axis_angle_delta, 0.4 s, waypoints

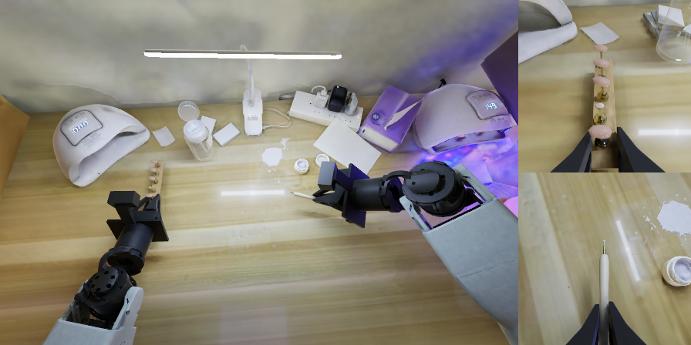R 450 -217 69, 19 60 -78, 96 -28 1, 8. L 466 151 29, 88 0 -48, -1 -100 -2, 19. Camera 309 -84 559, 38 -1 -92, -3 -100 1

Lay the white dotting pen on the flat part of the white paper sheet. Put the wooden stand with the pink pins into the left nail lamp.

right position: 11.2 -8.6 0.1; rotation: 0.02 -0.02 -1.00 20.4; gripper: 0.0
left position: -0.7 8.0 0.1; rotation: -0.02 -0.05 1.00 14.4; gripper: 1.4
